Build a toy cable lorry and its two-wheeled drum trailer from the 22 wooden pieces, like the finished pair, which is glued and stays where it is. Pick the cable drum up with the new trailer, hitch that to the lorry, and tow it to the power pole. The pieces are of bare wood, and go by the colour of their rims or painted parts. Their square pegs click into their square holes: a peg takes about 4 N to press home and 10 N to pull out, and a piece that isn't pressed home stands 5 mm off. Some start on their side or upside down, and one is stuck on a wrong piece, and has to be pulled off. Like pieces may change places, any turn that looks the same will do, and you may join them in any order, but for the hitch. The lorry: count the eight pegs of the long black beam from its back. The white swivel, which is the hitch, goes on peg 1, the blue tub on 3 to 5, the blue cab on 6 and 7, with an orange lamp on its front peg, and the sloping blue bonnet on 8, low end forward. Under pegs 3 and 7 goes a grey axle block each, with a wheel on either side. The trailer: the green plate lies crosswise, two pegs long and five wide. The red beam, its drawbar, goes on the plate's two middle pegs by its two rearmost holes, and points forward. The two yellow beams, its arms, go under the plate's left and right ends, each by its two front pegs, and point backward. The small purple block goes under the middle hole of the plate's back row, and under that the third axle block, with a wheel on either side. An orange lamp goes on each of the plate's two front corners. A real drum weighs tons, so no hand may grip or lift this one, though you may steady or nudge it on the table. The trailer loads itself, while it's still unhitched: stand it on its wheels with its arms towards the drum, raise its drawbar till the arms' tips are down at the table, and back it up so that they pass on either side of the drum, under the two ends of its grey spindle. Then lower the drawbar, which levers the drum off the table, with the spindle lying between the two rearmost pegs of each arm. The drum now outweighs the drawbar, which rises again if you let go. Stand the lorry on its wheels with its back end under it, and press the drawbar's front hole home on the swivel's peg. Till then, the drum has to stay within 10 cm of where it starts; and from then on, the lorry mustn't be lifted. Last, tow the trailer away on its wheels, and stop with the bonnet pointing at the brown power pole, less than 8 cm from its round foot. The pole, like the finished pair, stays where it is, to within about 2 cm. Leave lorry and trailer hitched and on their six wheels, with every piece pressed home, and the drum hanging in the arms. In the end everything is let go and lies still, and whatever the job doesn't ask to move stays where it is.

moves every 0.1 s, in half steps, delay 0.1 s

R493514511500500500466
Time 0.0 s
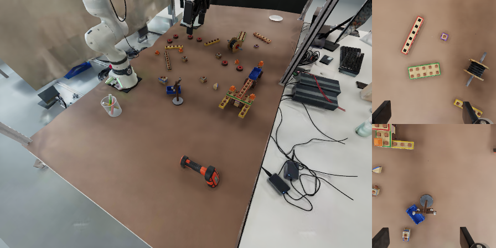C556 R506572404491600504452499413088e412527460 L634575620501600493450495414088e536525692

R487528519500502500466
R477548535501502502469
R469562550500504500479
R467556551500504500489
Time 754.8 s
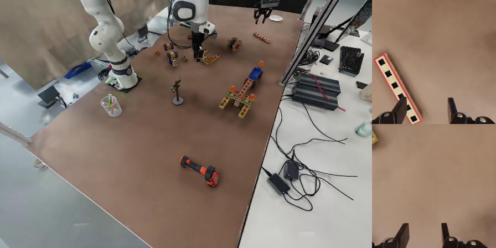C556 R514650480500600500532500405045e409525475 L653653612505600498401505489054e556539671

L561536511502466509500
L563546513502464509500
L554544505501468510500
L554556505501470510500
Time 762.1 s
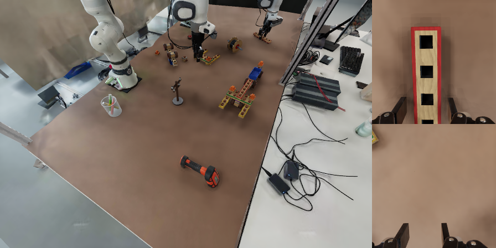C556 R514650480500600500532500405045e409525475 L674689622500600500415500447054e577565661

L496498501
L496498501
L496498501
L496498501
L496498501
L496498501
L496498501
L496498501
L496498501
L496498501
L496498501
L496498501
L496498501
L496498501500500500460
L496498501500500500460
L496498501500500500460
L497498503500500500460
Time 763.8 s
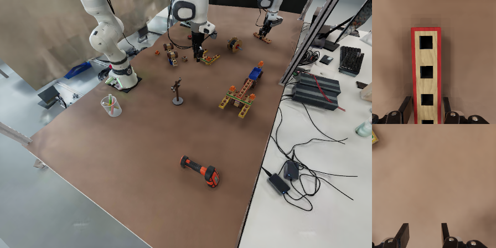C556 R514650480500600500532500405045e409525475 L674689622500600500415500447038e577565661

L497498503500500500467
L497498503500500500468
L498498501500500500468
L500498500500500500468
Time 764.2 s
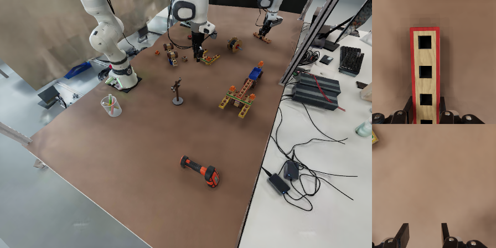C556 R514650480500600500532500405045e409525475 L673689622500600500416500446032e577564661

hold
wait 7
R509496505506500498509 L500482500
R522492510512500495509 L500466500
R538484518522500492506 L497436497497500503490
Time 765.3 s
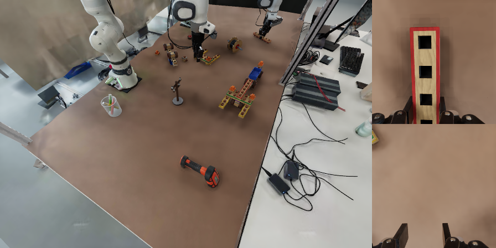C556 R514650480500600501532501405051e409525475 L673688622500600500416500447032e576563662

R555480522528498490500 L491414495494500505490
R554482518525498489500 L487416497494500505490
R561484517527496488500 L485412497490500506490
R565486519528496487500 L480412498485500507490
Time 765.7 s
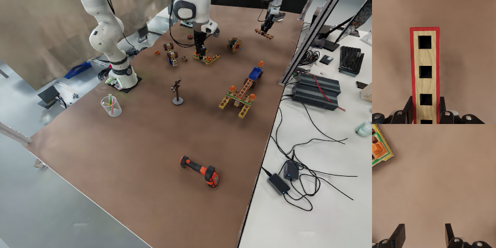C556 R519646484504599513532511406054e410525474 L673678619499600497415498447032e574559664

R572486521533496486500 L476410496484500508490
R561492511524498488500 L479432500485500507490
R563492510524498488500 L476430494484500508490
R563492513525498487500 L471428487482502510490
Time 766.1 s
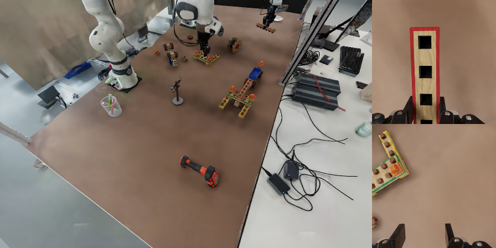C556 R526643488509596527533523408054e413526473 L671665618497599490415492447032e571552668

R569486518530498486500 L467418483479502510490
R557490509522498489500 L474434488484502508490
R560490510524498488500 L464440478479500510490
R563488516527496488500 L452446467475500511490
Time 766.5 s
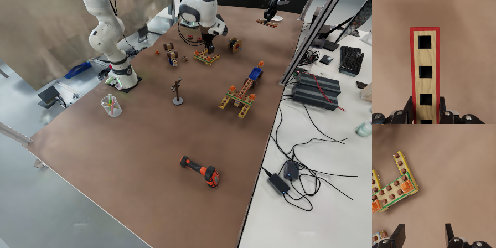C556 R533641491514591539535532412054e417527472 L668654615493598480415484449032e568547672

R568484522534496487500 L441448458472500513490
R570482522534496487500 L431460451469502513490
R573482522535496486500 L425472448467502514490
R573482522535496486500 L423482445467502514490
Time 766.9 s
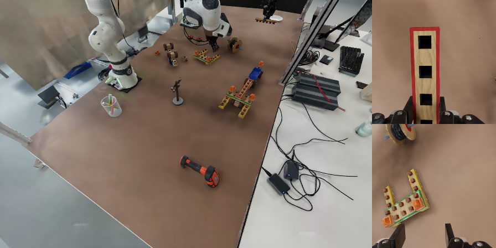C556 R541637495519583552538542418054e421529470 L660647607488593466416472453032e565543675

R555488516525498489500 L445492465476500509490
R557488515525498489500 L448496465478500508490
R558486519528498490500 L448498460475498508490
R565480521533496486500 L441498448472498507490
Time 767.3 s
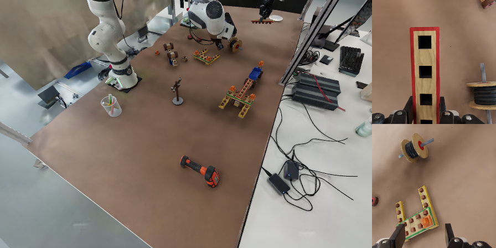C556 R548635498523574563540551424054e426532468 L649645599481587454418460460032e562540677

R556488514527496488500 L457500461478498505490
R557488512527498488500 L455502459477498504490
R560488515529498488500 L454500458475496505490
R566482520533498486500 L448500450471496506490
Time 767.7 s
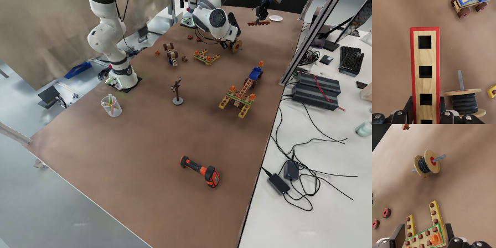C556 R555632501526564572544558432054e431535466 L640645591475578443420451467032e561539678

R556488514527498488500 L461502462480496504490
R559488511527500488500 L459502461480496504490
R561486514528500487500 L456500456475496505490
R567480517533500486500 L446498448471496506490
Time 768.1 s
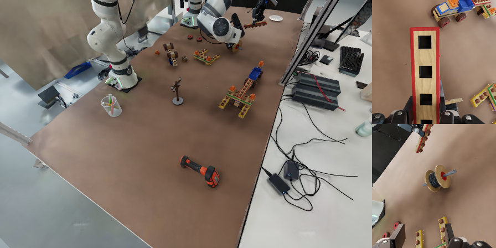C556 R562629505529553580548564440054e437539463 L631645583472569433422443475032e560538678

R554486512527498488500 L461502462480496504490
R557488509527498488500 L461500462480496504490
R561486511530500486500 L458494457478494505490
R567480515534500485500 L449490449472494507490
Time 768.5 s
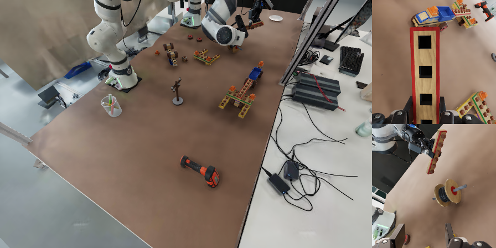C556 R568626508531541586551569449054e442543460 L622644575469558425424437483032e559538678

R556486511527500488500 L461492462480496507490
R557488509527500488500 L458488462480496507490
R563484510531500487500 L457482458478498508490
R568478513534502485500 L448474450472498510490
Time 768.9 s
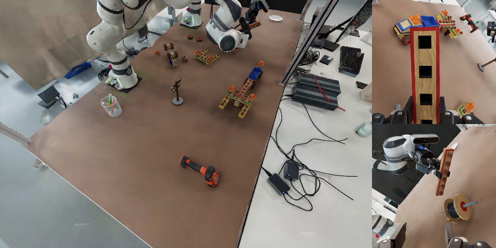C556 R575623511532528590555572458054e447549458 L614643567468547418426433490032e559538677

R558486507528502487500 L458480462478498508490
R556488508527502488500 L457478461476498509490
R557486512527502488500 L454474458475500511490
R562482518530502486500 L446468448471500512490
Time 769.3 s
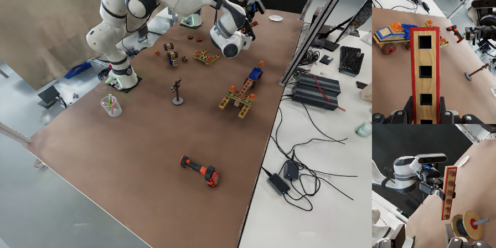C556 R582620515533515593559574467054e452556455 L605639560467536413429430498032e558538676

R551486512525502489500 L461476460476500509490
R548494520519502492500 L458478457475500511490
R543500527513502494500 L460478455475500511490
R538500533509502495500 L462478454473498512490
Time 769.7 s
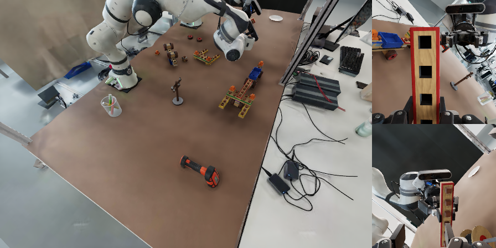C556 R587618519534504594562575475054e457563455 L597634553465523409431428508032e557538675

R532502528505502496500 L475488464479498510490
R529504522 L479490468484500508490
R528506515 L484490472484500508490
R529508510 L487490472486500509490
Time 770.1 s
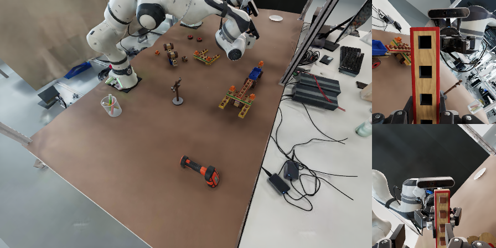C556 R589617524532501595564574478054e459566456 L590631548465513407433427515032e558538674

R528510508501506502500 L489492475486500509490
R528512505501506502500 L492494478488500507490
R525514502501508502500 L500498484492498506490
R524514498501508502500 L501500486492498506490
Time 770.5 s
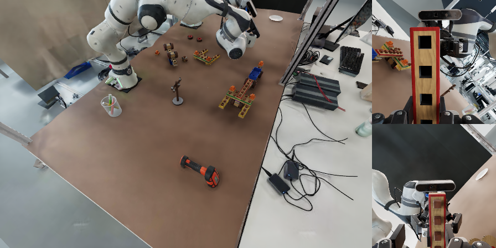C556 R590616526531500595564573479054e460567457 L587629545464507407434427519032e558539673

R523514494500508503500 L500498484492498506490
R522512492498508501500 L497498484492500506490
R522512492498506501500 L496498483492500506490
R517510496 L498500486492500506490
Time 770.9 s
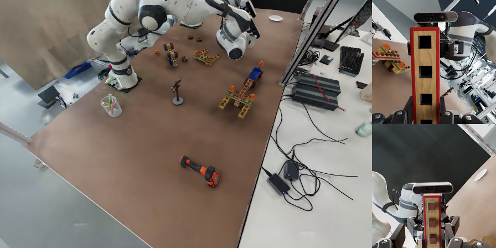C556 R591617526533500594564574478054e460568457 L586628543465504407435427521032e559539673

R512508498 L503502487495500507490
R507506499 L507504489497500505490
L509504492497500505490
L509504492
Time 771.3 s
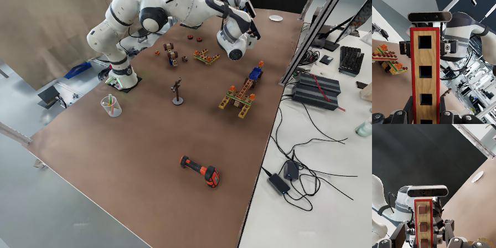C556 R593618526534500594563574477054e461569457 L585627543464503407435427522032e559540673

L509504492
R497498503 L511504491
R496498501 L512502493
L510500494
